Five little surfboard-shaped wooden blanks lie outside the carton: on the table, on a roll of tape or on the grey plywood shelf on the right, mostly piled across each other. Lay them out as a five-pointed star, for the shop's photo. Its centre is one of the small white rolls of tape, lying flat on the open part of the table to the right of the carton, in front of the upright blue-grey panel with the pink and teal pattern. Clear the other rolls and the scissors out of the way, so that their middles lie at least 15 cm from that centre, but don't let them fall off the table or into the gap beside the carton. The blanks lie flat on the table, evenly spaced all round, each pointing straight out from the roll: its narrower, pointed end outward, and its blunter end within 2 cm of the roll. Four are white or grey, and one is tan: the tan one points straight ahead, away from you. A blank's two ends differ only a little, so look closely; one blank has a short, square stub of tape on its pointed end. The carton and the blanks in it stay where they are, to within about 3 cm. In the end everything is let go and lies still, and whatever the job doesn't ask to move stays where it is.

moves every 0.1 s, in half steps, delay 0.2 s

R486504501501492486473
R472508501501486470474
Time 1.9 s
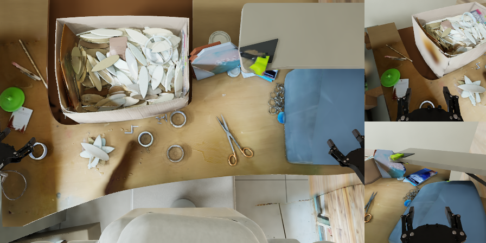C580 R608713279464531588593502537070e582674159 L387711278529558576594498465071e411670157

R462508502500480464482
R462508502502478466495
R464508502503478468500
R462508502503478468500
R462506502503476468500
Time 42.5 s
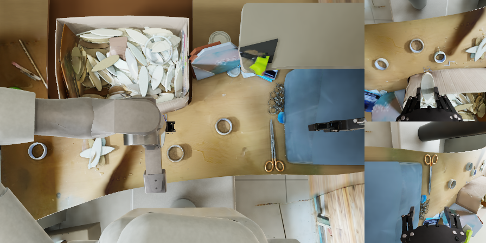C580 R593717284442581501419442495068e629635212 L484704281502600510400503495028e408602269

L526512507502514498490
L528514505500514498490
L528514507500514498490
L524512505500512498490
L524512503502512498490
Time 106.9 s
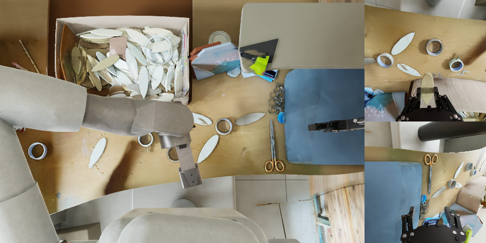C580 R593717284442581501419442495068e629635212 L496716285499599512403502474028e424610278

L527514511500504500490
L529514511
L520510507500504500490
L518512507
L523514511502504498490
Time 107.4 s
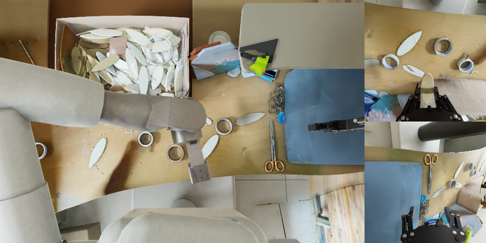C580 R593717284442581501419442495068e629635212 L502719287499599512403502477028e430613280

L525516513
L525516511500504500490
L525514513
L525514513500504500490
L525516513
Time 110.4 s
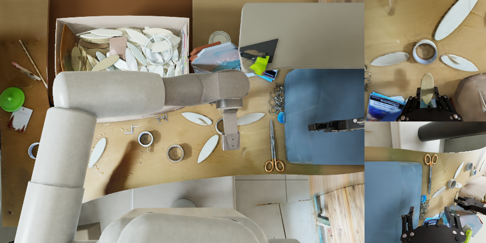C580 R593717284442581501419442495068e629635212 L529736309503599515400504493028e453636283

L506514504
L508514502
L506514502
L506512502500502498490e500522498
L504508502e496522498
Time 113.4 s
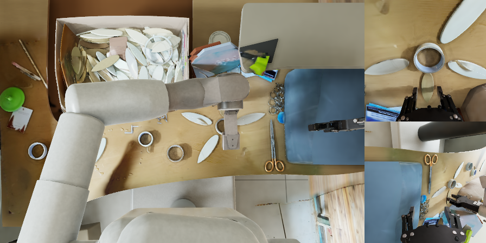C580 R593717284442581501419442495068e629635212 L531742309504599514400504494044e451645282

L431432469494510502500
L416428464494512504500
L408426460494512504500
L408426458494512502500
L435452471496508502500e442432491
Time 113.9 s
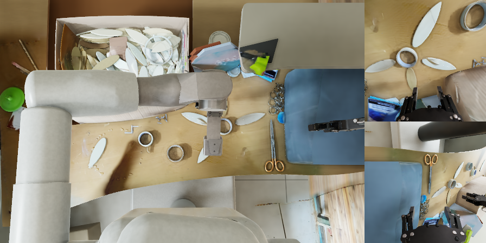C580 R593717284442581501419442495068e629635212 L514726301501600509400501503044e437634284

L459478486e476438491
L468492493500504502500
L468494491
L469494489498504502500e486464491
L471494489e490458490
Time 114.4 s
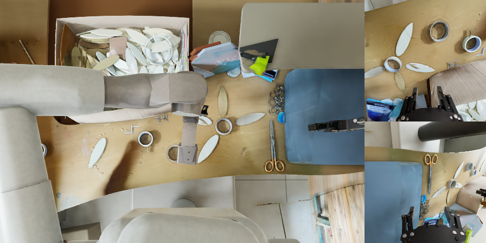C580 R593717284442581501419442495068e629635212 L503720295501600506400500508044e426623282

L468492493500504502500
L472494491
L472498491498502500500
L472502491498504502500e490476490
L471506489e492474490
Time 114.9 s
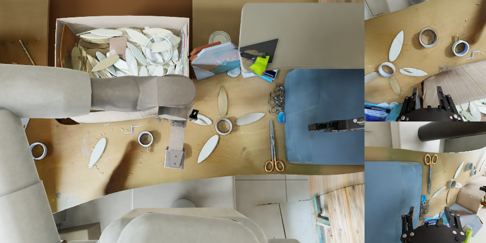C580 R593717284442581501419442495068e629635212 L496719292500600505401500511044e422618280

L470506491500504502500
L469506489
L470504491498502500500
L471504489496502500500
L471506489498502502500
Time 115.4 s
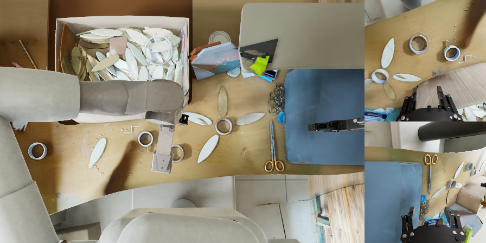C580 R593717284442581501419442495068e629635212 L489721289500600503401499514044e418615278

L480504495e492488494
L482504493498502500500
L476504493498504500500
L472506491
L472506491498502500500
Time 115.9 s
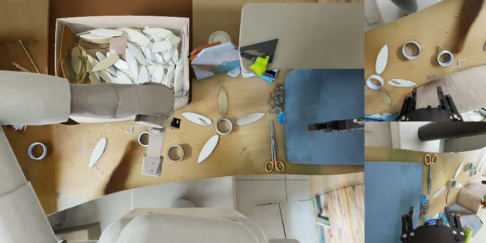C580 R593717284442581501419442495068e629635212 L484723286499600501401499517044e414614276

L471506489498504500500
L469506489
L471506489498502502500
L471506489496502502500
L480502495
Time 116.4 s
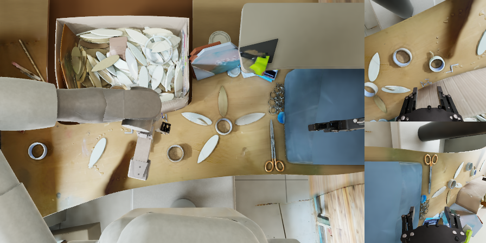C580 R593717284442581501419442495068e629635212 L477725283499600500402499520044e409615274

L480502495500502500500e476512491
L478504493500504500500e471516487
L473508487
L471508489496502500500
L469508489
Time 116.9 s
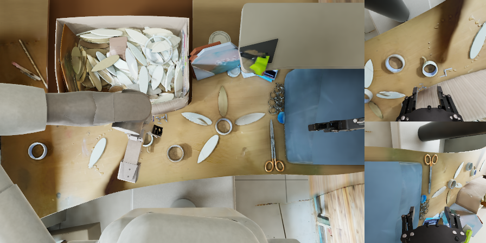C580 R593717284442581501419442495068e629635212 L472726282498600499403498522044e404616272

L471508489498502500500
L471506489498504500500e469518483
L471506489496504500500e469522483
L482504493
L482504493
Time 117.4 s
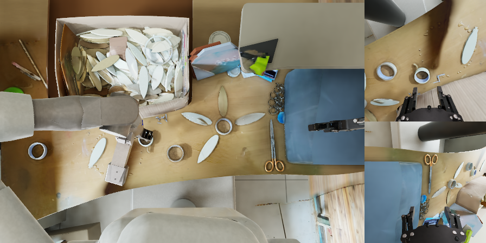C580 R593717284442581501419442495068e629635212 L464728279498600497403499526044e398618268

L476506493498502502500
L471508489
L472508491498504500500e471520477
L471508489e467524475
L473508489498502500500
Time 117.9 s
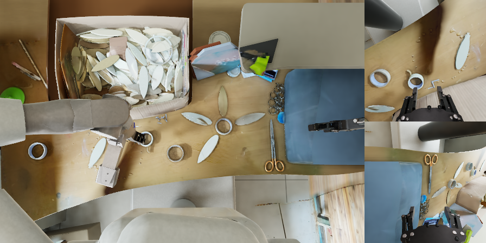C580 R593717284442581501419442495068e629635212 L459730277497600495404498528044e393621265

L471506489496502500500
L469506489496502500500
L480504495
L482504495500502500500e479520481
L476504493498504500500e475522475
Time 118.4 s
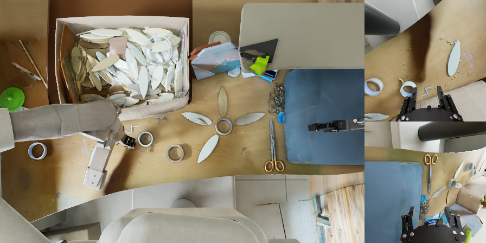C580 R593717284442581501419442495068e629635212 L453732275496600493405499530044e387624260

L471506487
L472506491498502500500
L471506489
L471506489498502500500
L471506489496502500500
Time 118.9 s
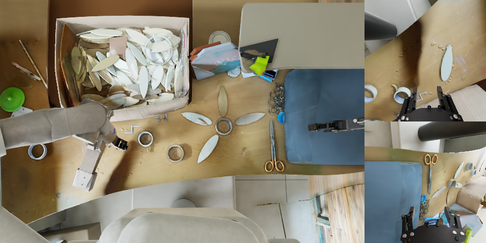C580 R593717284442581501419442495068e629635212 L446733273496600492406499533044e382627254

L474506491e481520473
L480504497498502502500e483520477
L482506495
L482506497
L482508495498502500500
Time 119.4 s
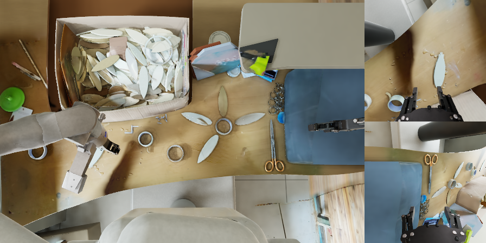C580 R593717284442581501419442495068e629635212 L441735271495599490407499536044e379630249

L484508495
L484506495
L484506495
L486504495498502500500
L488504495
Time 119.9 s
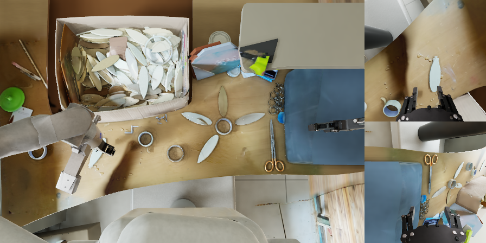C580 R593717284442581501419442495068e629635212 L437736270495599490407499537044e377631247

L490504498
L490504498
L490504496
L488504497498500500500
L490504496
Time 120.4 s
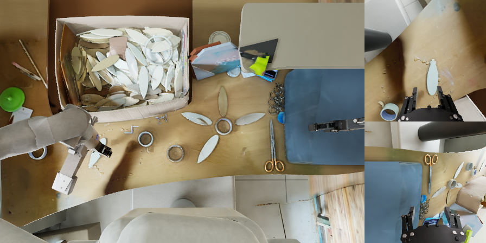C580 R593717284442581501419442495068e629635212 L435737269494599489407499538044e376631245

L488504499
L490504496498502500500
L490504496
L490504498
L488504497
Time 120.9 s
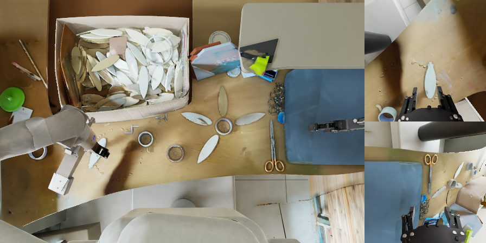C580 R593717284442581501419442495068e629635212 L433738268494599488408500540044e375631243

L490504498
L494502498
hold
hold
hold
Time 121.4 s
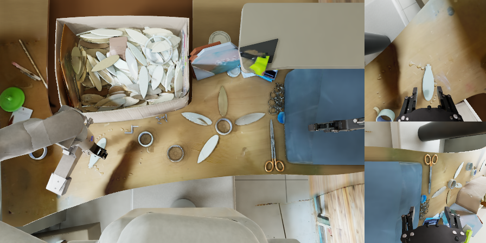C580 R593717284442581501419442495068e629635212 L431739268495599488408500539044e375632243

L498504500
L498506502500502500500
L498508502
L498510502
L500506502
L500506502
L500508502500502500500
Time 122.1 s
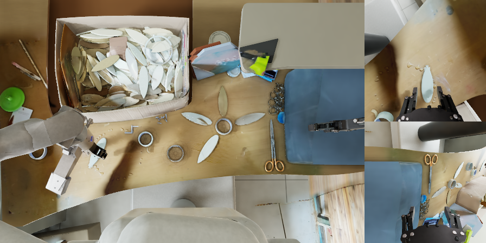C580 R593717284442581501419442495068e629635212 L431741268494599487408500540044e375632243

L500510502
L500508502
L500506502
L500506502
L500508502
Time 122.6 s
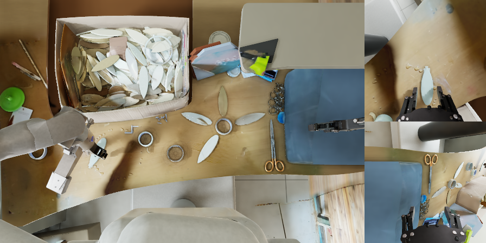C580 R593717284442581501419442495068e629635212 L430742268494599487409500541044e375633244

L502508502
L502510502
L500508502
L500506500
L500506500
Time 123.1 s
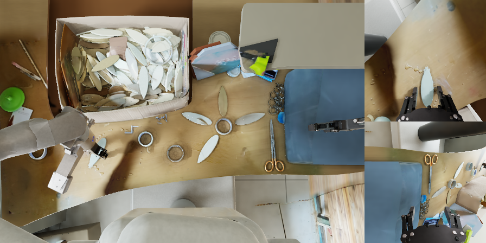C580 R593717284442581501419442495068e629635212 L431744268494599487409500541044e376634245

L502506500
L500506500
L500506502
L500504502
L500500500
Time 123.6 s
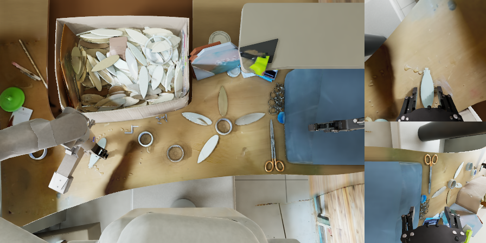C580 R593717284442581501419442495068e629635212 L430746268494599487409500541044e376634245

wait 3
L500500500500500500472
L500500500500500500472
L500500500500500500481
L500500502500500500488
L500500502500500500488
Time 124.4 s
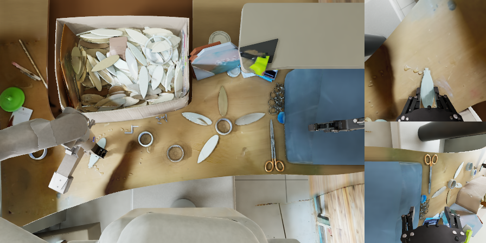C580 R593717284442581501419442495068e629635212 L430746268494599487409500541029e376634245

L500500500500500500488
L502492500
L502486500
L500472502
L498460504
L498472506
L500490506
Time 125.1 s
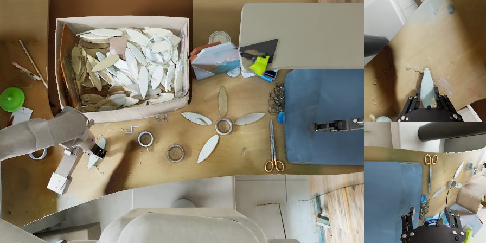C580 R593717284442581501419442495068e629635212 L431741268494599486409500541029e375633244

hold
hold
L508482502500496500490
L516466501502490500490
L538456506504486498490
L558452507502484498490
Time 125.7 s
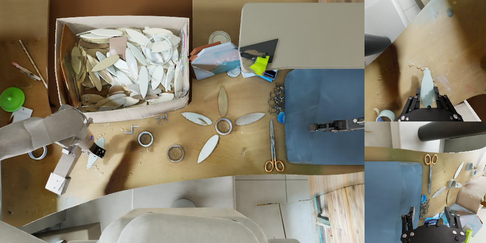C580 R593717284442581501419442495068e629635212 L432737268495599487407500538029e376631244

L580442508502482498490
L593434510504480498490
L599430510504480498490
L599430510504480498490
L570456509504486500490
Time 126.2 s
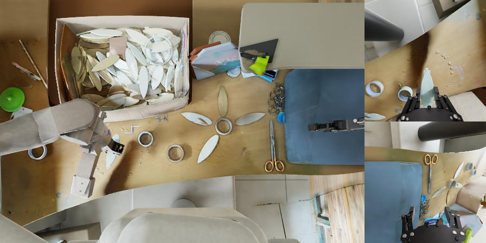C580 R593717284442581501419442495068e629635212 L452722268500599486402502518029e381625252

L542480508504494500490
L530492503500494500490
L530494503500494500490e531468525
L528494503500494500490e533462525
L524492505502494502490
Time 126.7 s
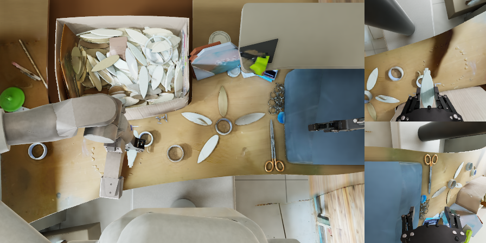C580 R593717284442581501419442495068e629635212 L465716269502599487400504508029e389620261

L526492505502494500490
L526494503502494498490
L528500503500494498490e529478519
L530506501500494500490e537478522
L526508505502494502490
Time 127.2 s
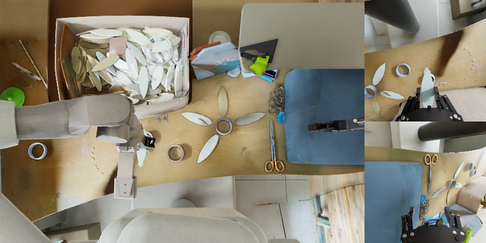C580 R593717284442581501419442495068e629635212 L472715269504599487400504502029e395616265

L528508503500494500490
L530508501498494498490
L530508501500492498490
L530510501500492500490e531496519
L530510501500494500490e533494519
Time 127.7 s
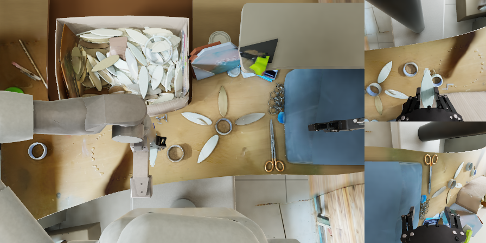C580 R593717284442581501419442495068e629635212 L479717270505599488400504496029e402614270

L518506503
L518506501500496500490
L524508499498494498490
L530508501498494498490
L530508501500492500490
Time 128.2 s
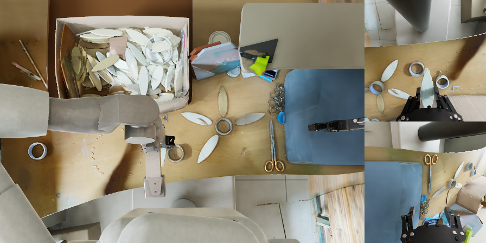C580 R593717284442581501419442495068e629635212 L484719270505599488400504491029e408614274

L532510501500492500490
L532510499500494498490
L532510501500494498490
L530508499500494498490
L520506499
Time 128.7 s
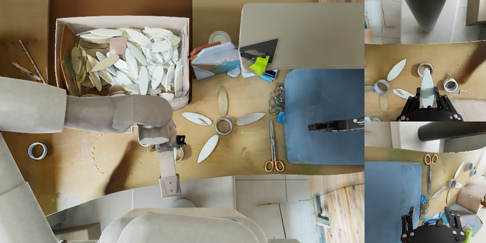C580 R593717284442581501419442495068e629635212 L492721270507599488401505484029e413617277

L520506499498496500490
L526508501498494500490
L530510501500494498490
L530510501500492498490
L532508499498492500490
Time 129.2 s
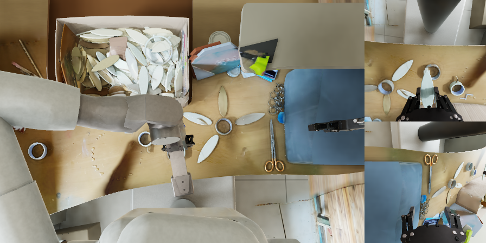C580 R593717284442581501419442495068e629635212 L497723270508599488402506480029e419619279

L532508501498494500490
L532510501500494498490
L530510501500492498490
L520506497
L520506499500496500490
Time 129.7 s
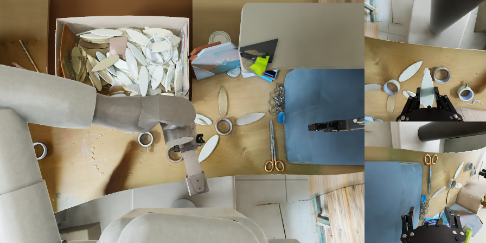C580 R593717284442581501419442495068e629635212 L505725271509599488404506473029e424622281

L526508501500494500490
L532508501498494498490e518526507
L532508499498494498490e516528505
L530510499498492498490
L530510499500494500490
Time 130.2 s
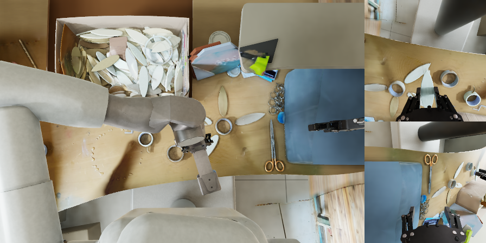C580 R593717284442581501419442495068e629635212 L511727271511599488405506468029e429626283

L530510501500494500490
L532508499498494498490
L522506499
L522506499500494498490e510526502
L526506499500492500490e514530501
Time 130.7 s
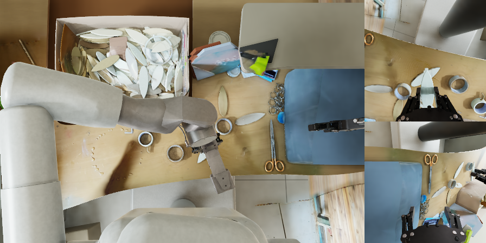C580 R593717284442581501419442495068e629635212 L517729271512599488407507463029e434630284

L532508497498494498490
L532508499498494498490
L532508501500492498490
L532508499500492498490
L532508499498494500490
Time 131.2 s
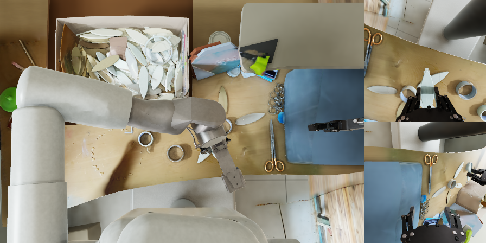C580 R593717284442581501419442495068e629635212 L523731271513599489410507457029e438636284

L532508501498494500490e522530497
L520506499e510528498
L520506495498494498490
L526504499498494498490
L532504499498492498490
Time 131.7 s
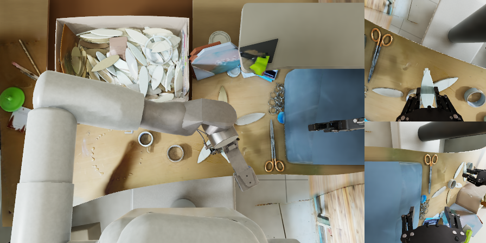C580 R593717284442581501419442495068e629635212 L529733271514598489412507453029e443640284

L534506500498492498490
L534506498498492498490
L532506501500492500490
L530504499500494500490
L530504499498494498490e518528493
